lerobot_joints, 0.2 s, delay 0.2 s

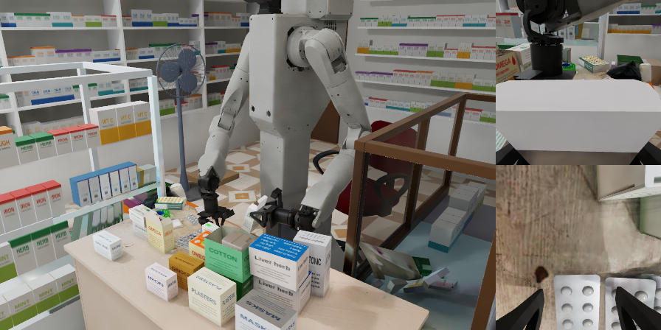R joints -23 -11 62 71 45 -28 66, 428 103 23, -4 15 -99, 94 33 1, 61. L joints -29 10 14 -87 14 -28 77, 298 216 128, 45 -89 -5, -89 -45 1, 69. Torso joints -144. Base. Head 0 66. Camera 1056 1335 813, -51 -79 -34, -84 54 0
{"right_j1.pos": -22.7, "right_j2.pos": -10.9, "right_j3.pos": 62.2, "right_j4.pos": 71.0, "right_j5.pos": 45.2, "right_j6.pos": -28.3, "right_j7.pos": 66.0, "right_grip.pos": 67, "left_j1.pos": -28.8, "left_j2.pos": 9.9, "left_j3.pos": 13.5, "left_j4.pos": -87.2, "left_j5.pos": 13.7, "left_j6.pos": -27.7, "left_j7.pos": 77.3, "left_grip.pos": 76, "t1.pos": -144.4, "forward.pos": 0.0, "left.pos": 0.0, "turn_left.pos": 0.0, "pan.pos": 0.0, "tilt.pos": 66.2}

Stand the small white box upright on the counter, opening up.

{"right_j1.pos": -22.4, "right_j2.pos": -10.2, "right_j3.pos": 62.0, "right_j4.pos": 69.1, "right_j5.pos": 44.9, "right_j6.pos": -27.3, "right_j7.pos": 64.8, "right_grip.pos": 69, "left_j1.pos": -28.8, "left_j2.pos": 9.9, "left_j3.pos": 13.5, "left_j4.pos": -87.2, "left_j5.pos": 13.7, "left_j6.pos": -27.7, "left_j7.pos": 77.3, "left_grip.pos": 73, "t1.pos": -144.4, "forward.pos": 0.0, "left.pos": 0.0, "turn_left.pos": 0.0, "pan.pos": 0.0, "tilt.pos": 66.2}
